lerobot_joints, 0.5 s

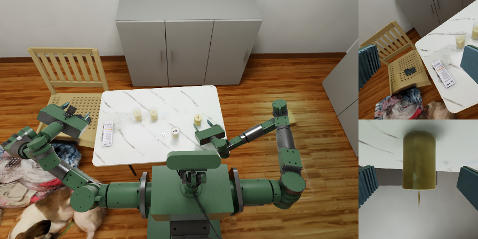R joints -15 76 -21 -122 -1 88 -78, 469 -114 63, 85 30 -43, -33 94 0, 86. L joints -20 34 -59 -134 -99 123 -39, 337 464 440, 81 -2 -59, -33 -84 -43, 86. Camera -178 49 1212, 51 -2 -86, -3 -100 1
{"right_j1.pos": -15.5, "right_j2.pos": 75.7, "right_j3.pos": -21.0, "right_j4.pos": -121.5, "right_j5.pos": -1.0, "right_j6.pos": 88.2, "right_j7.pos": -77.6, "right_grip.pos": 99, "left_j1.pos": -20.3, "left_j2.pos": 34.0, "left_j3.pos": -59.4, "left_j4.pos": -134.4, "left_j5.pos": -98.9, "left_j6.pos": 123.3, "left_j7.pos": -39.0, "left_grip.pos": 100}

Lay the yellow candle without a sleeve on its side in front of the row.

{"right_j1.pos": -15.3, "right_j2.pos": 76.1, "right_j3.pos": -20.8, "right_j4.pos": -117.8, "right_j5.pos": -0.4, "right_j6.pos": 84.8, "right_j7.pos": -78.0, "right_grip.pos": 100, "left_j1.pos": -20.3, "left_j2.pos": 34.0, "left_j3.pos": -59.4, "left_j4.pos": -134.4, "left_j5.pos": -98.9, "left_j6.pos": 123.3, "left_j7.pos": -39.0, "left_grip.pos": 100}
